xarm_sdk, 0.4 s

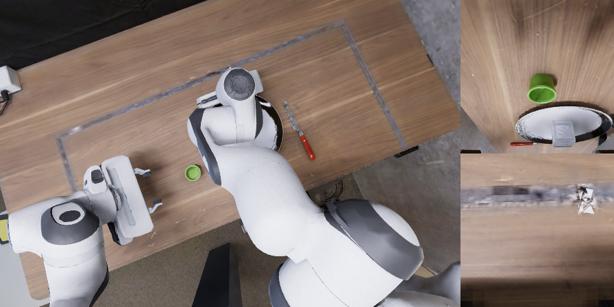R 677 -66 18, 29 -1 -96, -1 -100 0, 76. L 473 230 149, 0 -74 -67, 100 0 0, 69. Camera 401 38 817, 12 -5 -99, -38 -92 0
right.set_servo_cartesian([677.2, -66.3, 18.3, 179.8, -17.1, -0.8])
right.set_gripper_position(828)
left.set_servo_cartesian([472.7, 229.5, 149.3, -179.8, 47.8, 90.2])
left.set_gripper_position(750)

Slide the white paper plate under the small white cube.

right.set_servo_cartesian([619.1, -65.9, 20.1, 179.8, -17.3, -0.6])
right.set_gripper_position(850)
left.set_servo_cartesian([470.6, 232.4, 155.8, -179.7, 47.9, 90.3])
left.set_gripper_position(766)
